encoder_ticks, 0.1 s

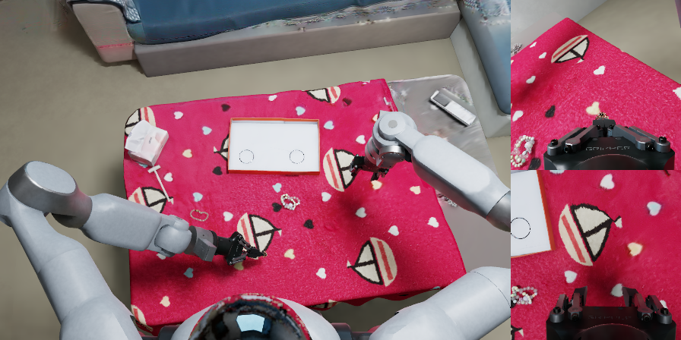R joints 22 31 -77 98 162 -38 67, 442 -302 164, 0 0 -100, -20 -98 0, 49. L joints -18 -51 120 -110 -24 -13 -7, 240 -13 71, -7 -78 -62, -86 37 -36, 2. Camera 58 -13 1292, 34 1 -94, -1 -100 -2
2300,2404,1167,3166,3892,1619,2814,49,1847,1465,3414,802,1769,1896,1970,2

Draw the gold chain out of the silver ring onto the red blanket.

2300,2404,1167,3166,3892,1619,2814,50,1782,1495,3424,740,1691,1977,2011,0
